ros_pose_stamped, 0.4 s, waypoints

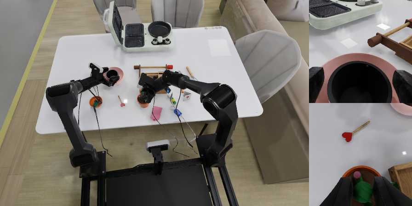R 318 34 105, 16 60 -78, 96 -26 0, 21. L 494 215 74, 65 -68 -35, -72 -69 1, 83. Camera -188 3 885, 50 -3 -87, -7 -100 -1
right_pose: {position: {x: 0.3179, y: 0.0341, z: 0.1052}, orientation: {x: -0.750, y: -0.572, z: -0.263, w: 0.202}}
right_gripper: {position: 0.0215}
left_pose: {position: {x: 0.4944, y: 0.2153, z: 0.0741}, orientation: {x: 0.755, y: -0.319, z: 0.524, w: 0.229}}
left_gripper: {position: 0.0828}

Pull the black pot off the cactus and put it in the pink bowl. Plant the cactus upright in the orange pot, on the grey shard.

right_pose: {position: {x: 0.3169, y: 0.0343, z: 0.1048}, orientation: {x: -0.750, y: -0.573, z: -0.262, w: 0.203}}
right_gripper: {position: 0.0328}
left_pose: {position: {x: 0.4783, y: 0.2294, z: 0.0888}, orientation: {x: 0.751, y: -0.326, z: 0.526, w: 0.230}}
left_gripper: {position: 0.0832}
